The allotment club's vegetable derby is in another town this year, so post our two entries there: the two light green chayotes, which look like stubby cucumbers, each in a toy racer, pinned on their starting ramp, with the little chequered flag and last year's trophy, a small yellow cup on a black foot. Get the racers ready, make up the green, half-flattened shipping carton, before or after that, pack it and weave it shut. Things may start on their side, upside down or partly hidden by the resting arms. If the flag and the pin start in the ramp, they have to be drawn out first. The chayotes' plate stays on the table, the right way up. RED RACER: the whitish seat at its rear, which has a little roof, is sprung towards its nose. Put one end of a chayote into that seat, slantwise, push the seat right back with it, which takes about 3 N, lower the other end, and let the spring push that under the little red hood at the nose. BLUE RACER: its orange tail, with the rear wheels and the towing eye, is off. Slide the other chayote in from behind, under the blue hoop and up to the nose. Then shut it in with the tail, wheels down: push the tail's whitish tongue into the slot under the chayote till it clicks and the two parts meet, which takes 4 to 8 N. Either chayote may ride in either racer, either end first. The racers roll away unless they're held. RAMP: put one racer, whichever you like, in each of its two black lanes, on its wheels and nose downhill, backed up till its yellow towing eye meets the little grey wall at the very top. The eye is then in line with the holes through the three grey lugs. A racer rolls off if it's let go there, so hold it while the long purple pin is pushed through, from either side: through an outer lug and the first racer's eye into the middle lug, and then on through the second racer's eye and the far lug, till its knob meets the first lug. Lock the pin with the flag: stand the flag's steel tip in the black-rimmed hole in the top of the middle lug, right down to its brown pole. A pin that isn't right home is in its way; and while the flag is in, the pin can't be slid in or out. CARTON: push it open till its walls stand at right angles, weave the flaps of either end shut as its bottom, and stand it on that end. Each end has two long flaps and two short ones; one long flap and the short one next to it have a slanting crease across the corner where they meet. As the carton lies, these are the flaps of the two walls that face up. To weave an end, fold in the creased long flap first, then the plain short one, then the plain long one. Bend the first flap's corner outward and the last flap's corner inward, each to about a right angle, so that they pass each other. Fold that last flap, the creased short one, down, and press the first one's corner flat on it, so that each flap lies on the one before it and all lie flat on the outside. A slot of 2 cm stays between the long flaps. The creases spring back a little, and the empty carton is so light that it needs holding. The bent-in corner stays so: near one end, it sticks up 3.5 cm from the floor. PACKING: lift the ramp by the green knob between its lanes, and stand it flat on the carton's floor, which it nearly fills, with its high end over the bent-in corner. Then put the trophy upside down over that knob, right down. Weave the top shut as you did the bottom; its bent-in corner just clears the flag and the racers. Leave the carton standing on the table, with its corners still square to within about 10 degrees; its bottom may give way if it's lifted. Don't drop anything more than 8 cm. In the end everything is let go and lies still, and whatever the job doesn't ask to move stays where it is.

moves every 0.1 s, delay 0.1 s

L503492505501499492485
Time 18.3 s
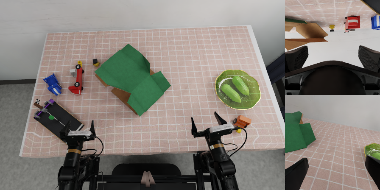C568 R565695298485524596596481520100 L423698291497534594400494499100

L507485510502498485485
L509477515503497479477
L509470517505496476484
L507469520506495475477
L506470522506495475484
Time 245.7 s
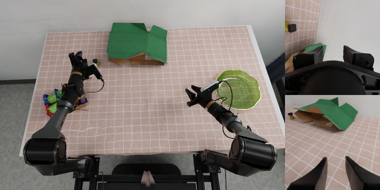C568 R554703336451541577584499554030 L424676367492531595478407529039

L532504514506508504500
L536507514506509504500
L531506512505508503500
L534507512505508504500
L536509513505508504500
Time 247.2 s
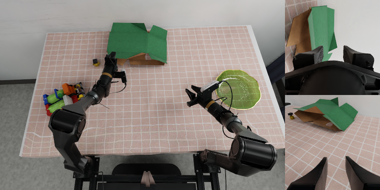C568 R554703336451541577584499554030 L458694379515522596500403522039

L506518508
L505514506499500500500
L504512506499500500500
L504512506
L503511505499500500500
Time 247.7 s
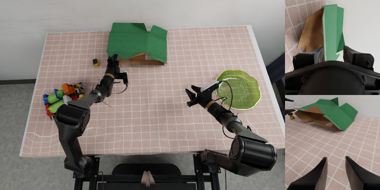C568 R554703336451541577584499554030 L459702381515526595501404526039

L503509505
L504508505500500500500
L503508504499500500500
L503508504
L503507504
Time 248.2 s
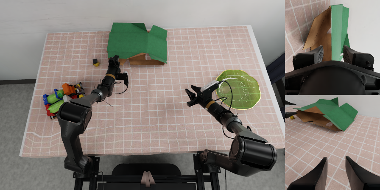C568 R554703336451541577584499554030 L459706382515528595502404528039

L503505503
L503502502
L503500502
L503499502
L503499502
L502499502
L502499503
L502499502
L502499502
L502499502
L502499502
L502499502
L502499502
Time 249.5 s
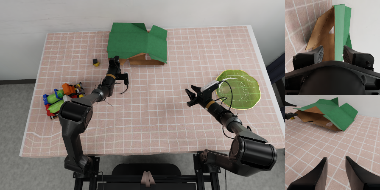C568 R554703336451541577584499554030 L460708382515529594503404529039

L502500502
hold
hold
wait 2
L501502510
L503505520
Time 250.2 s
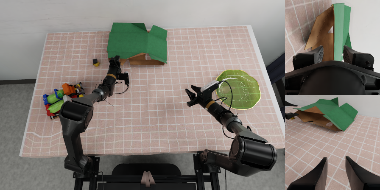C568 R554703336451541577584499554030 L460708383516528595502404528039

L503507525
L502510525
L501511520497500501500
L500510516497500501500
L498508509
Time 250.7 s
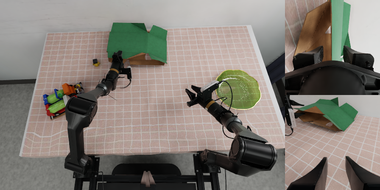C568 R554703336451541577584499554030 L463710392516526595501404527039

L496506504
L496505501498500501461
L496504501498500501461
L496504500498500501476
L496503500
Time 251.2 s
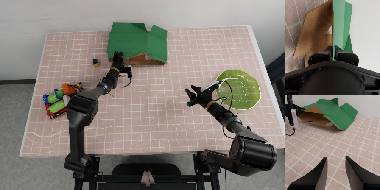C568 R554703336451541577584499554030 L464711394516527595501404527004

L497503500
L496503500
L496503500
L497503500
L497503500
L496503500
L497503500
L494501487498501501498
L492499474498503501498
R487506506497494498486 L490500462498505501498
R475513512495487496486 L490500458499506501498
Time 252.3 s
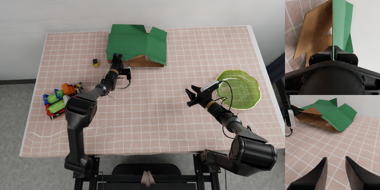C568 R554703336451541577584500554026 L462711390517529594502404529003

R477512511495487496493 L493499469500504501498
R475516511495486494489 L494498470501504501498
R471519512494484493490 L493498467501505501498
R476517511495487494500 L494497471501504501498
R475519510495486493496 L494497470501504501498
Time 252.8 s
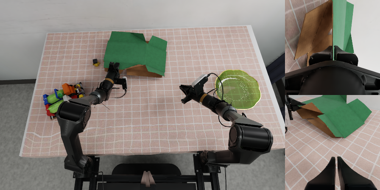C568 R543709341440548563573501569002 L459712376523530593504405530003

R471522511495485492500 L494497467501505501498
R475520510496486492500 L494497471501504500498
R485513506498491494500 L494497467501505500498
R495507503500496496500 L493497462501506501498
R499503503 L495496470501505500498
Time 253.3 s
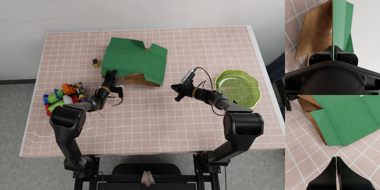C568 R534715343433556549560501580000 L456712364527530592505405529003

R489505506 L495496468501505500498
R478508509 L495497464501505500498
R482507509 L495497472501504500498
R480507510 L496497474501504500498
R477508511 L496497473501504500498
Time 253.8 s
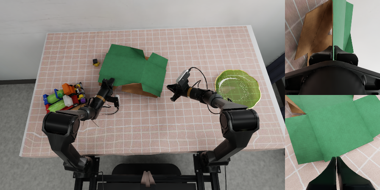C568 R529718345433557548559502581000 L454711352532530590507405529003

R472509512 L497497478500503500498
R470509512 L499497486
R474508511 L500498494
R478507510 L499498496
R490505507 L505491494
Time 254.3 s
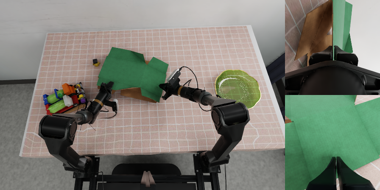C568 R518722348434557548559501580000 L453711347535529589508404528003

R500503504 L510484493
R505502503 L515479492
R506502502 L517479491
R506503501 L522476491
R506505499 L526474492501501497498
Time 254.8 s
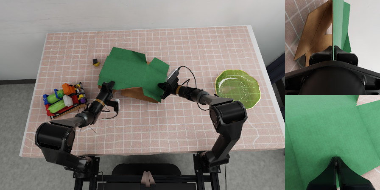C568 R517722349434557549560501580000 L456706345533531589510405530003

R506505497 L530473493502502497498
R507506495 L532472493502502496498
R507506494 L534474493502502496498
R507507492 L535476492502502496498
R507509491499498498500 L536479491502502497498
